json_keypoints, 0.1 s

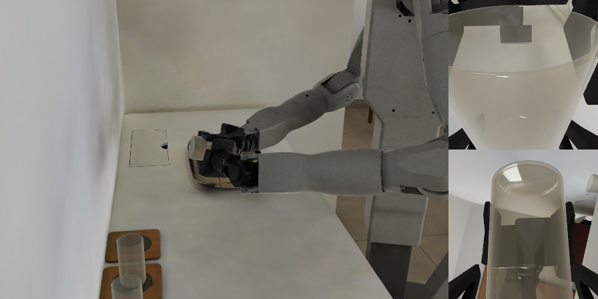R 509 221 265, 13 97 23, 18 20 -96, 86. L 558 241 276, 68 -74 -3, 20 22 -95, 65. Base. Camera 266 1529 813, 16 -91 -38, -98 -18 0
{"right": {"points": [493.5, 104.7, 237.5, 499.5, 209.9, 315.6, 518.3, 231.3, 213.8]}, "left": {"points": [476.3, 329.0, 279.6, 566.0, 250.3, 235.2, 549.2, 231.3, 316.3]}, "base": [0.0, 0.0, 0.000]}

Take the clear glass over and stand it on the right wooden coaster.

{"right": {"points": [493.6, 104.4, 237.6, 499.2, 209.2, 317.6, 518.7, 231.4, 212.0]}, "left": {"points": [475.6, 327.5, 278.1, 563.6, 247.1, 240.5, 549.8, 231.2, 307.3]}}
